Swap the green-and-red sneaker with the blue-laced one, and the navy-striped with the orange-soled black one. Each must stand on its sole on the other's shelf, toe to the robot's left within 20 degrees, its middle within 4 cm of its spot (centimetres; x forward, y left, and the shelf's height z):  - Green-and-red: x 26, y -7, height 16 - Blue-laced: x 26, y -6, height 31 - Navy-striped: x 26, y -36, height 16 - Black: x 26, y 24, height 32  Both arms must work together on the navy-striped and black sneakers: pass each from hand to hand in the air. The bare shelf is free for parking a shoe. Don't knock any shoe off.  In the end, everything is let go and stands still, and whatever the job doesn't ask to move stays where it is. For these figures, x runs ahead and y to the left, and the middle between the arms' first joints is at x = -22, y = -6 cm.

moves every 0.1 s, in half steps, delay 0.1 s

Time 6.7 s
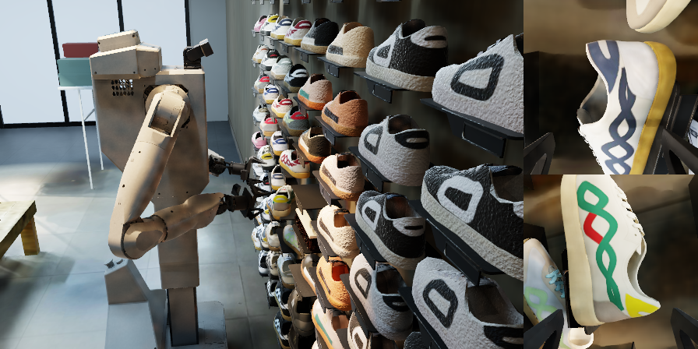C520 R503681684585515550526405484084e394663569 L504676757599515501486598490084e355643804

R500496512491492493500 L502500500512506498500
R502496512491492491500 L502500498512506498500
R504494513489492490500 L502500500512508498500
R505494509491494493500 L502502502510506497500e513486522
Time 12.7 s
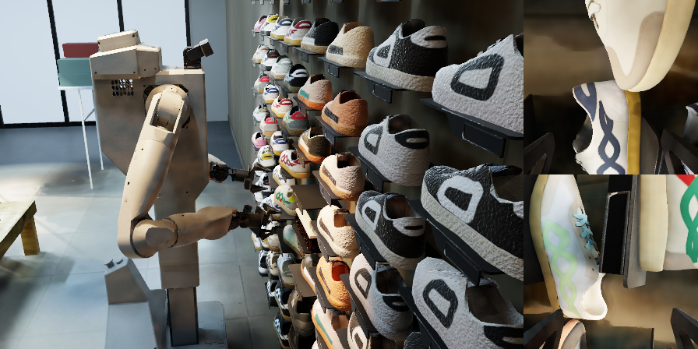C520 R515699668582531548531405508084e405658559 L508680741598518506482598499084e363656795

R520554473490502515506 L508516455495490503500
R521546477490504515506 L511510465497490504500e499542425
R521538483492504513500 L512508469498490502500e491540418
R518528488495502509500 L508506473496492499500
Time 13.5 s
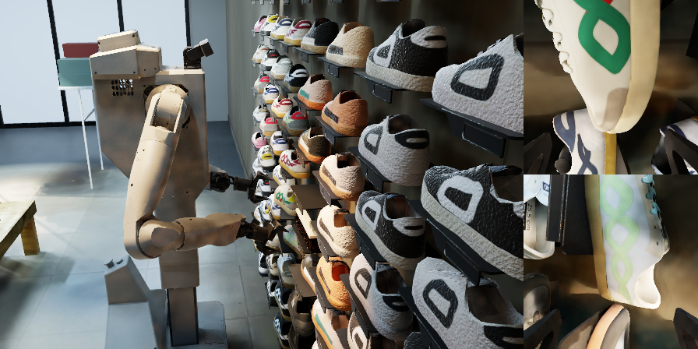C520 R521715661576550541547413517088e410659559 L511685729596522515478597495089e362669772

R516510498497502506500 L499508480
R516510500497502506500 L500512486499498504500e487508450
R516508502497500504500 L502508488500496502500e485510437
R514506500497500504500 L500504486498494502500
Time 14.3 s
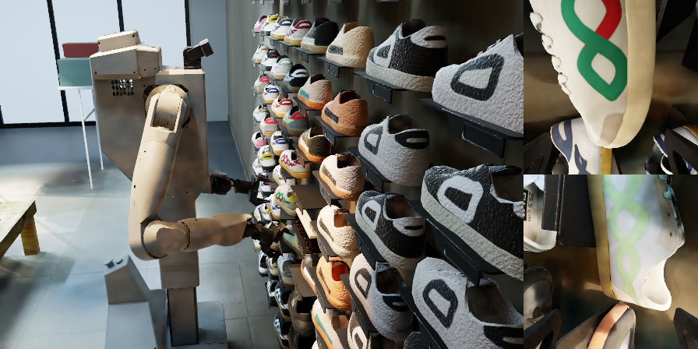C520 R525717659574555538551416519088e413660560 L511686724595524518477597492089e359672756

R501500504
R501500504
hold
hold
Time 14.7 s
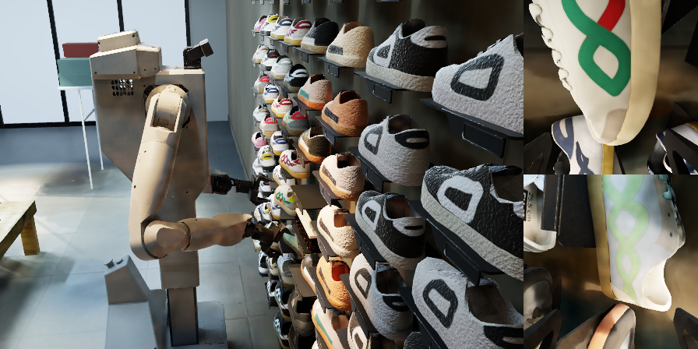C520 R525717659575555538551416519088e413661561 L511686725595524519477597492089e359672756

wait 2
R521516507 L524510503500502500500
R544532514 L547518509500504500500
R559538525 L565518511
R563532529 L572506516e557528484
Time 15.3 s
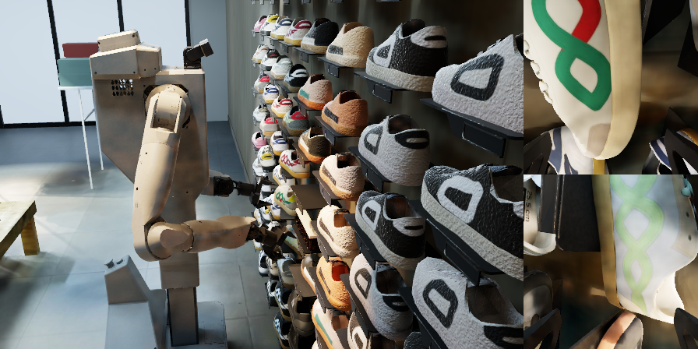C520 R529722661574555538552417519088e416663564 L515690725595525516475597493089e362674755

R537524521499498508500 L551508509497500508500e545520484
R515518510493500519500 L528516500493500519500
R504516501491500523500 L516518500492500525500
R502516500490500525500 L516522502492500527500
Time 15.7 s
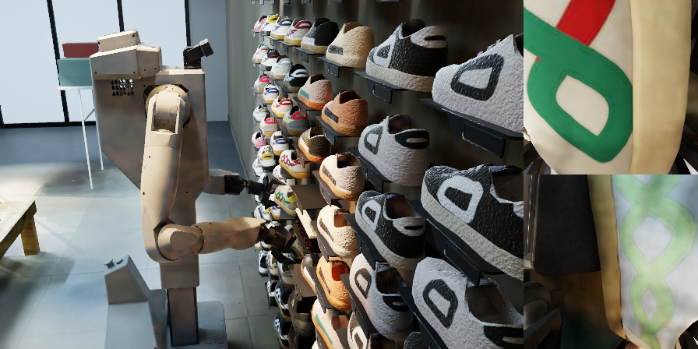C520 R535728664569563537559422522089e422668570 L524691727593532517469595492089e370678753

R502510500496500514500 L510520501495500518500
R500504500 L504518499497500510500
R479504489 L484514486
R462504482 L467512475
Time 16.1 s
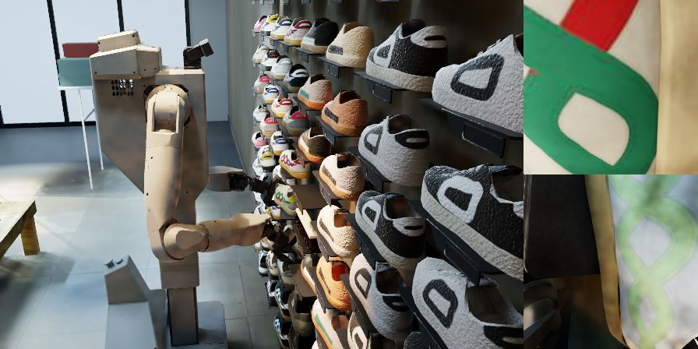C520 R536729665564569535565428524089e425668570 L526692728590539517462592490090e374679754

R449510475 L456512466
R451512475 L457514462497504506500
R462510480 L466516467497504506500
R468508485 L472516470497504506500e471494476
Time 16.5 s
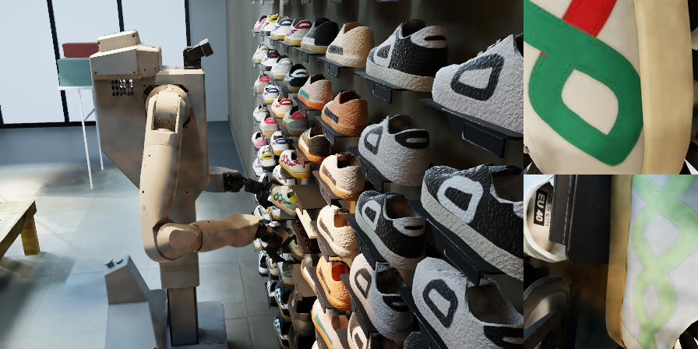C520 R530728662565568536564427523089e421665567 L521692725590539518463592490090e370678752

R470510486 L474516472497504504500e472494472
R473510488 L476516472495504505500
R481510491 L483516477495504505500
R487510494 L490516482497504506500
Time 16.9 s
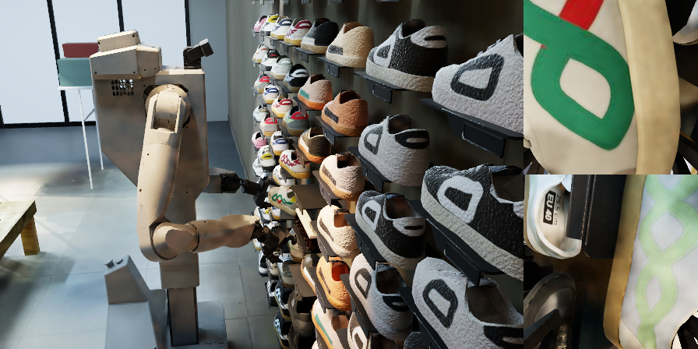C520 R527727661565567536564426523089e419664565 L518692723591538518463592490090e366677749

R493498495 L494502485497504506500
R496486497 L498490488497504506500
R498486498 L500490488497504504500
R500492498 L501496490
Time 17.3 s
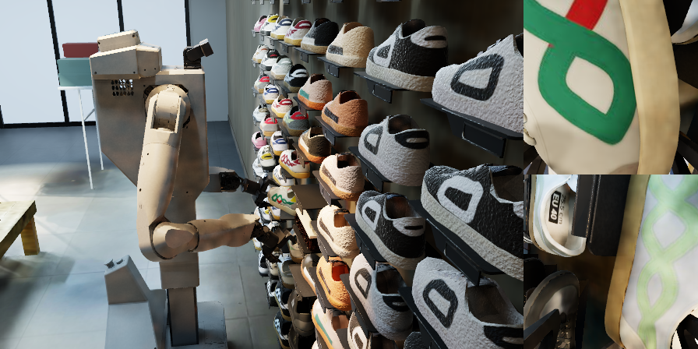C520 R526727660563569535566428524089e419663564 L517691723590541517461591489090e366677749

R502496498 L499500492
R502496498 L499502494
R502498498 L499502494
L501500494
L501500494
L501500496
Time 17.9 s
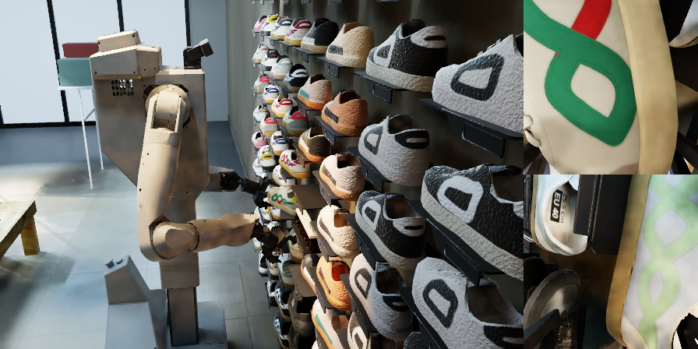C520 R526727660563570535566429524089e419663564 L517691722590541517461591489090e366677749

hold
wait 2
R507498505506498489500 L500498502497504490500
R513500508514498476500 L499496506493508477500
R510504514516498472500 L496500516494510471500
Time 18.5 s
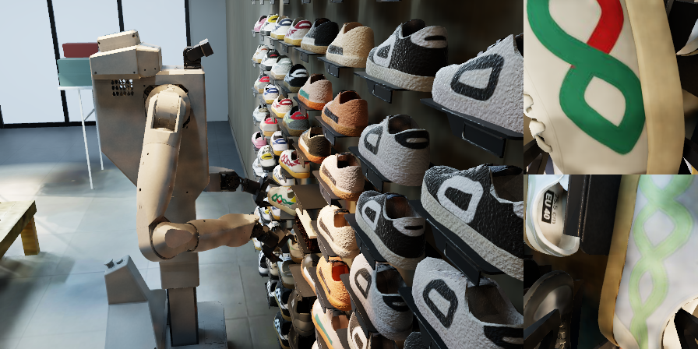C520 R527725661567564537561423522089e418663564 L518689719593536512465593488090e366676750

R505516511516498474500 L490508525497508475500
R508508517516498472500 L494502525498508473500
R510508516516498472500 L497496520496508471500
R512506516516498472500 L495498520496508471500
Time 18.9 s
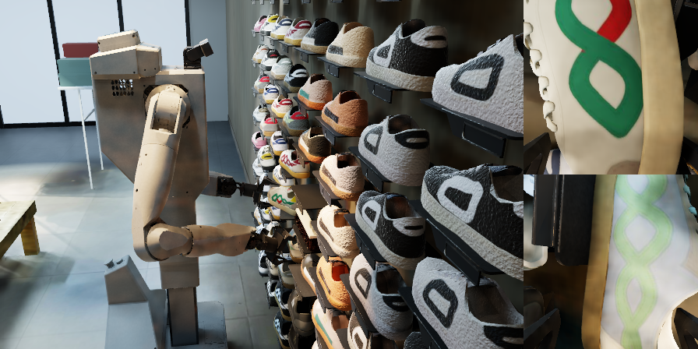C520 R530725663579543544542410513089e413666567 L518689721598517503483598485090e361674753

R512506516516498472500 L495502520498508473500
R512506514516498472500 L497500522498508471500
R512506516516498474500 L497498522496506471500
R508506511510498485500 L497502518498502484500
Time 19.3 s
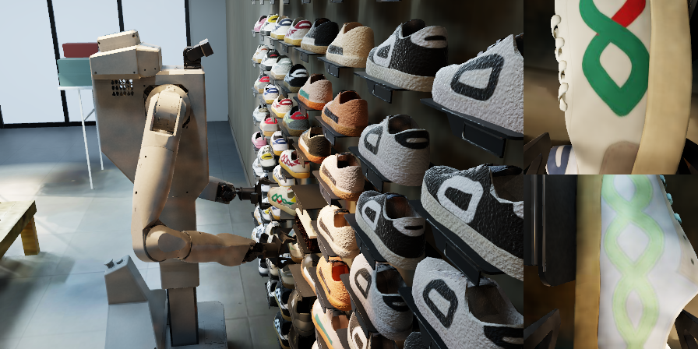C520 R532726665585521549522403503089e411669573 L517688722600497495502598482090e360673756

R507502509505498495460 L500502512501500496460
R505498505500498500460 L501496510502498498460
R501502504500498502460 L501494508502498498460
R497504506500498502460 L501498508502498498460
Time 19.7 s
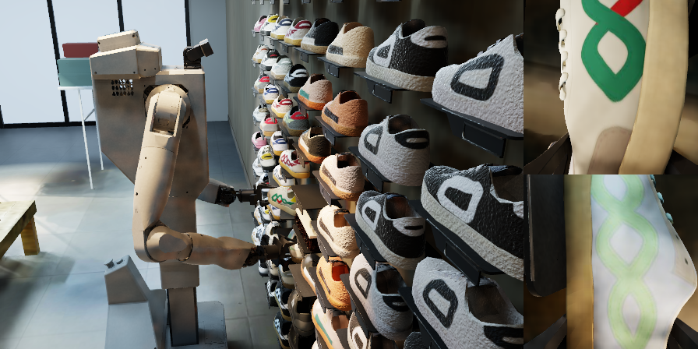C520 R534725665586514549517401499064e412671576 L517689723600493494506598481054e360673756

R499504506500498502460 L501494510502498498460
R497504504500498502460 L501496508502498498460
R497504504 L501498506502498498460
R499488504504500501490 L501484506498498498490
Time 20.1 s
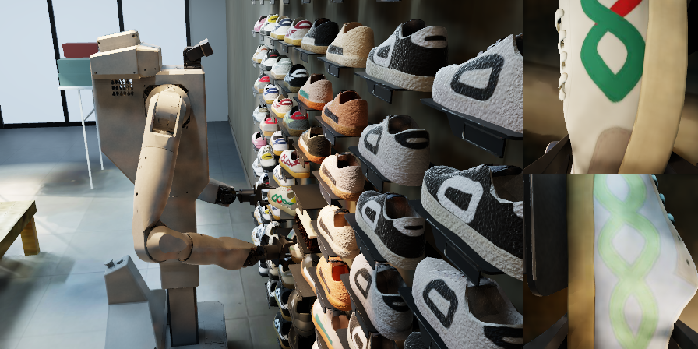C520 R534725665586514550517401500064e412671575 L517689723600493494505598481052e360673756

R499474504506500501490 L501470504494498497490
R498480502 L501472504
R498486500 L500474500497500493490
R500488500 L499484494
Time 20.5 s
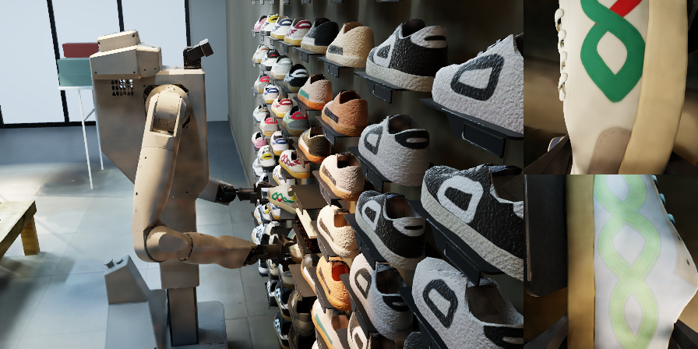C520 R534725665585517550520402499063e412670575 L517688725600494495505598480052e359672756

R500488500 L501484494
R500488500 L501484496
R500488500 L501484496
R502490500 L503486496
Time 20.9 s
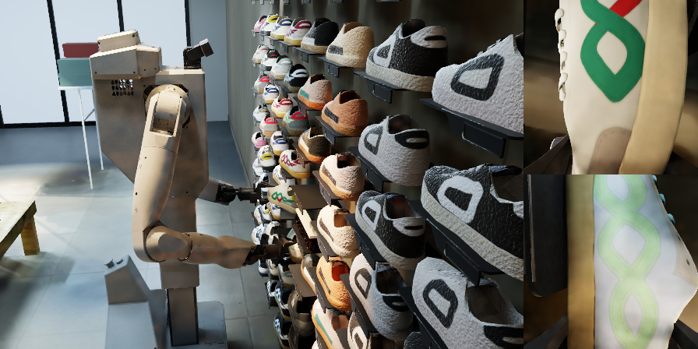C520 R533725666585516550520402499063e411670575 L516687725600493495506598480052e359672756

R504490501 L501490496
R504494501 L500494498
R504494499 L502496500
R504494499
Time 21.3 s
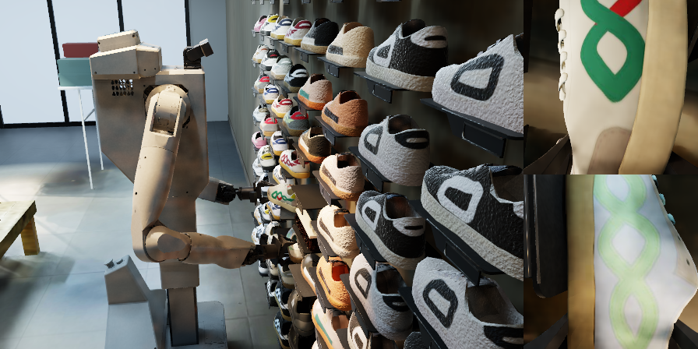C520 R533725666585516550519402498063e411670575 L516686725600492495507598480052e359672756

R504496499
R504496499
R504496499
R502496500
R502498498
hold
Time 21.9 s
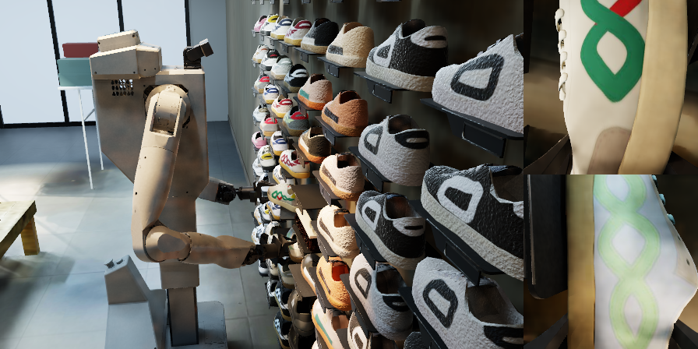C520 R533724666585515550519402498063e411670574 L517686725600492495507598480052e359672757

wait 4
R473492494499496504490 L478490497503506505490
R443486490497494508490 L456482496505512511490
R422488483497490506490 L444484498503518507490
R412508477497490504490 L441504504503518505490
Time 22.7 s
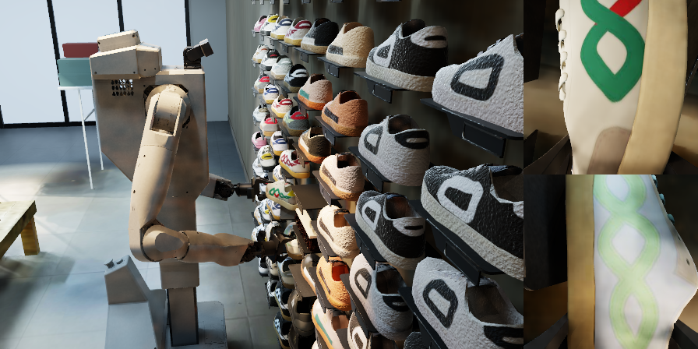C520 R529720665584516552520402499063e409667570 L513682723599493489504598480052e357670761

R412516477499488504490 L447516507503518505490
R441510486499492504490 L467508507502512502490
R444504482500492502490 L468502514500512500490
R441496473500492500490 L463506519500516502490
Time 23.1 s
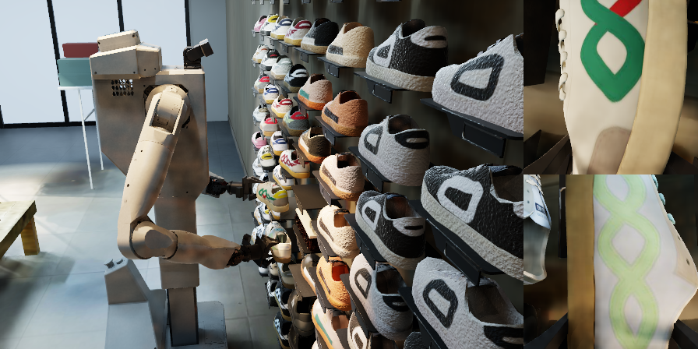C520 R515722660580518557522402501063e403660562 L504683724597495478501598481052e350663771

R429496472500490500490 L454508522502518502490
R438504453497488504490 L458522542503518505490
R456498439497488504490 L465526560502516502490
R479492451498492502490 L477522549502510502490
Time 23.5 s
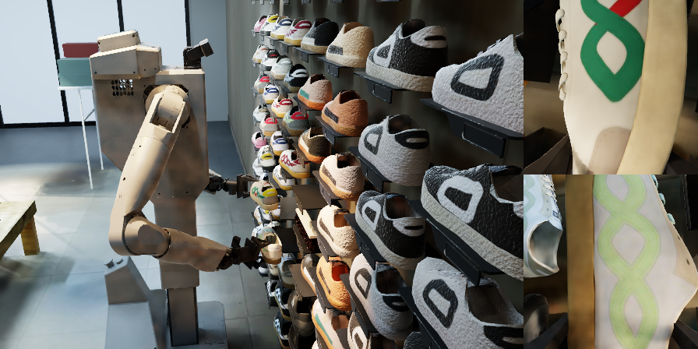C520 R505720654576518562521402501063e400652554 L498683730594494467499598480052e348656780

R494478455 L487538549504506503490e509472552
R495464461500496502490 L487550547500508502490e516480547
R490466470502494502490 L490550539501508504490
R489460476 L496562530503504505490
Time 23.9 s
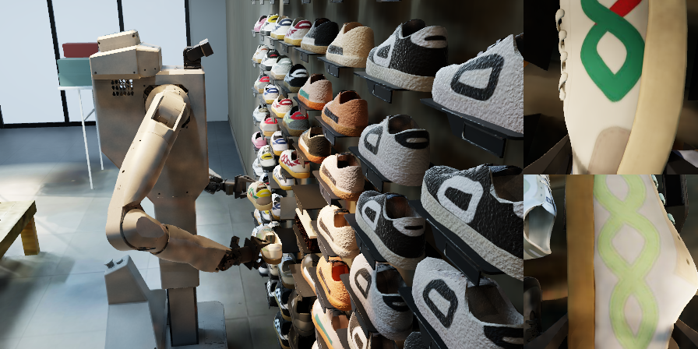C520 R505714645575517564521402502063e401643546 L495689738592495461497598481052e349652789

R490446484 L501562522
R491426493 L502578516
R490430503 L502582502
R486438512 L502578488
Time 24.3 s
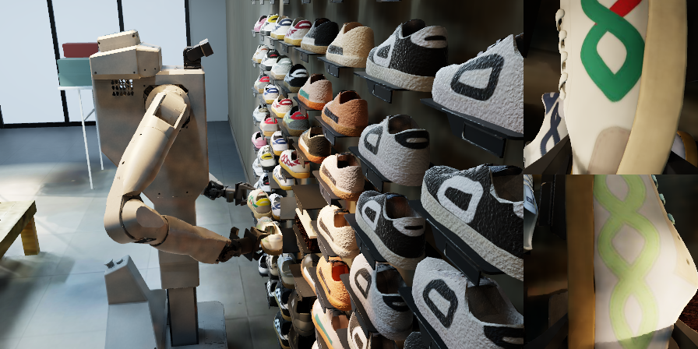C520 R505702642574517565521402502063e404634539 L495701743592495460497598482052e352654789

R485444518 L504562484
R482452538500502502490 L508550471500494500490
R484464552498506502490 L508544457500492500490
R487472551 L510534459500490500490
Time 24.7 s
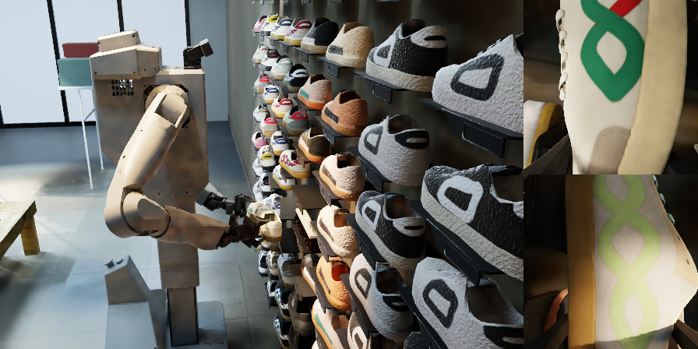C520 R504691646575519563521402504063e405629536 L495713738592496461497598482052e355659783

R487476561504504501490 L511522451500492500490
R491486565500508500490 L508518441500492502490
R491486576502510500490 L510516433500492502490
R492484553504506499490 L508512457500494500490
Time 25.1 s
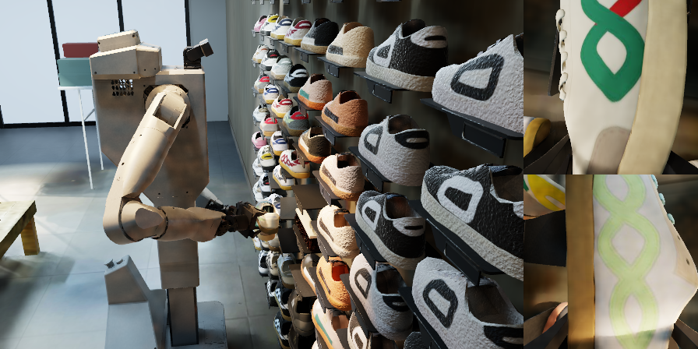C520 R502688658578520560522403503063e402637542 L496717728594496466498598482052e356665774

R501486553502506498490 L512512459500492500490
R506490559500510498490 L515514450500490502490
R507490562502510500490 L518512458500488502490
R514486555505516497490 L528506460498480500490
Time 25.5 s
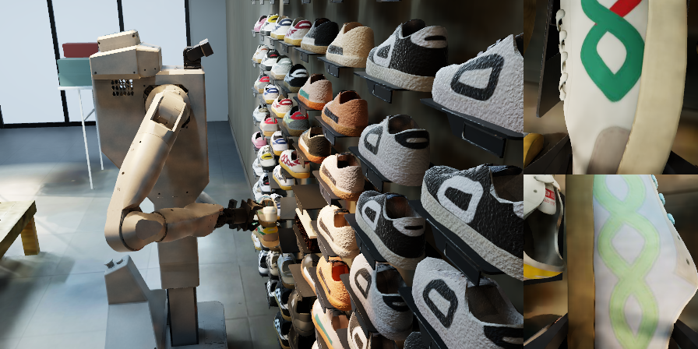C520 R501687669581519556522403501063e399648551 L499719719596496471499598482052e357669765

R518492531500516498490 L518506474500484500490e508516457
R524496530500524498490 L524508475500476502490
R514496530502518498490 L515502482500484500490
R532500531503526496490 L530506488500474502490
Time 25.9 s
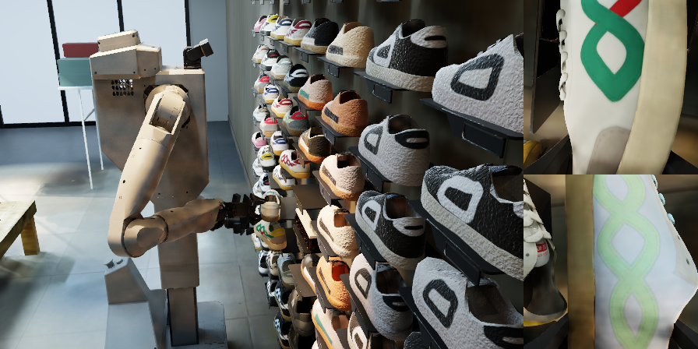C520 R505685675587518546521402499063e397658561 L502720713598496483501598481052e359672756

R523498523502516498490e490540559 L521502491500484500490e516512472
R517498510502510500490e493522535 L514502498500492500490e519508507
R501494506e497504510 L504498501e517502537
Re498500500 L499506508e514498544
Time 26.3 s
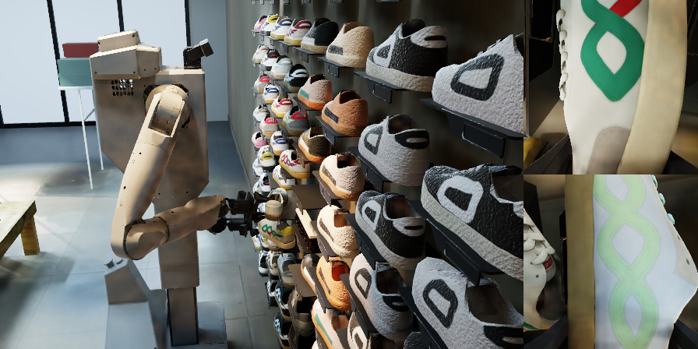C520 R508685679591517537520402495063e395665572 L506719710600495491503598480052e361675750

R516502512498512498490 L516506504502486502490
R516500512498512498490e492524543 L520502503502486500490e521510493
R513498510502508498490e493518533 L513500494500492500490e521508507
R501494510502502498490 L506496485500500498490
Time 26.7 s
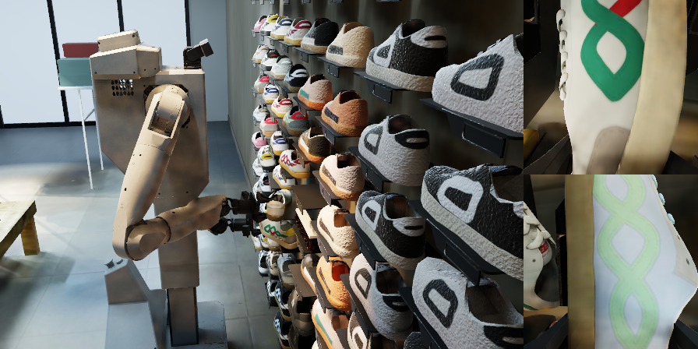C520 R511686680593516532519402495063e395668576 L508720713600496499504598481052e364675753

Re490504511 Le513500524
R500504502e491502509 L497508506e516500533
Re493502507 L501502506e520498543
R511506508500506500490 L516504504502494500490
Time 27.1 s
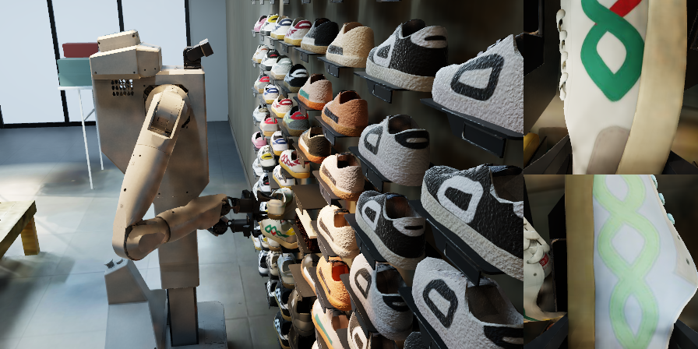C520 R512685680594515531518402494063e394669578 L509720711600496500504598481052e367676756

R511506506e494514527 L514504502e523506511
R509502505e495510521 L507504495e523504520
R515498506500506498490 L514498498500496498490
R521502509500510500490 L520504503502492500490
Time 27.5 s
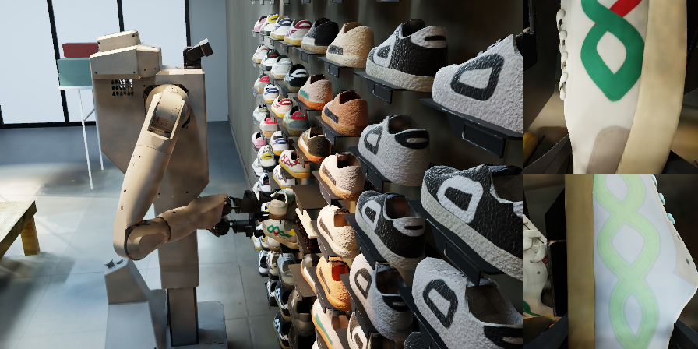C520 R514686681595515529518402494063e393671582 L511720711600496502505598481052e371677758

R523502511500510500490e484522556 L520510505502490502490
R513496510e482514542 L512502498e518506501
R499506506 L503508492
R493518505 L500514500
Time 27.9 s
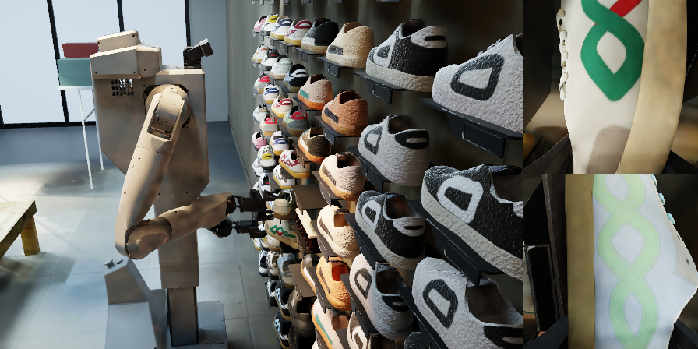C520 R518685682596514523516402493063e392673589 L514721712600496507506598482052e374678757

R493524503 L496522497
R493522503e473500522 L494524497
R493518503e470500526 L497518495
R491522505 L499516494
